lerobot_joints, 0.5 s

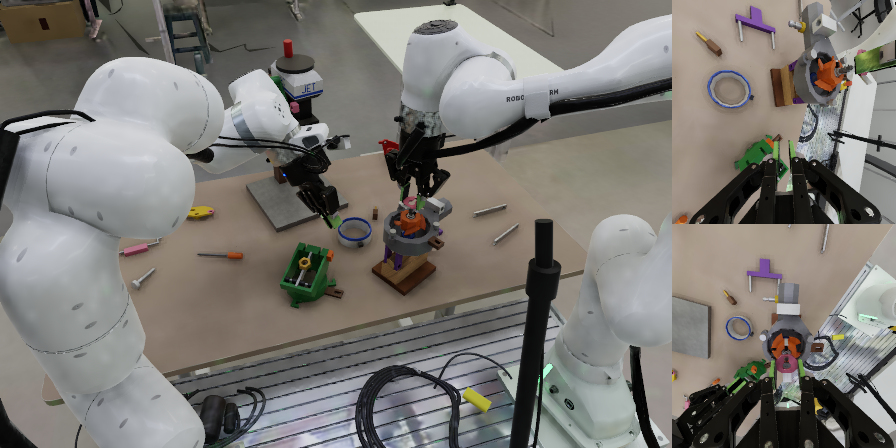R joints 58 -27 -15 -136 -8 108 108, 300 -133 218, 0 -1 -100, -85 -52 0, 35. L joints -58 0 23 -122 -35 113 48, 354 18 149, -38 -40 -83, -80 -31 51, 18. Camera -397 231 834, 72 -21 -66, -28 -96 0
{"right_j1.pos": 58.3, "right_j2.pos": -27.4, "right_j3.pos": -14.5, "right_j4.pos": -136.0, "right_j5.pos": -7.5, "right_j6.pos": 108.2, "right_j7.pos": 108.4, "right_grip.pos": 41, "left_j1.pos": -57.8, "left_j2.pos": 0.1, "left_j3.pos": 22.9, "left_j4.pos": -122.3, "left_j5.pos": -35.4, "left_j6.pos": 113.2, "left_j7.pos": 47.5, "left_grip.pos": 20}

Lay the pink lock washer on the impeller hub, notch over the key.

{"right_j1.pos": 57.7, "right_j2.pos": -26.9, "right_j3.pos": -14.6, "right_j4.pos": -136.4, "right_j5.pos": -6.9, "right_j6.pos": 108.8, "right_j7.pos": 109.9, "right_grip.pos": 0, "left_j1.pos": -57.8, "left_j2.pos": 0.1, "left_j3.pos": 22.9, "left_j4.pos": -122.3, "left_j5.pos": -35.4, "left_j6.pos": 113.2, "left_j7.pos": 47.5, "left_grip.pos": 20}
